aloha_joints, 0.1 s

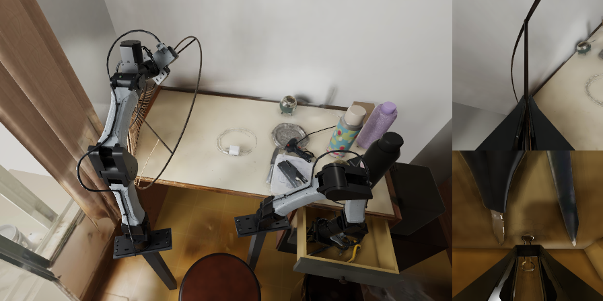R joints -107 125 54 -40 -3 3, -53 -438 -109, 16 35 -92, -93 35 -2, 31. L joints -14 103 120 -34 22 45, 484 46 437, 77 -58 -26, -60 -52 -61, 6. Camera -388 -13 969, 62 -11 -78, -17 -98 0
[-0.239, 1.790, 2.097, -0.593, 0.383, 0.793, 0.06, -1.859, 2.189, 0.935, -0.706, -0.053, 0.059, 0.32]

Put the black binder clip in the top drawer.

[-0.234, 1.790, 2.087, -0.584, 0.399, 0.797, 0.00, -1.873, 2.233, 0.968, -0.700, -0.028, 0.044, 0.25]
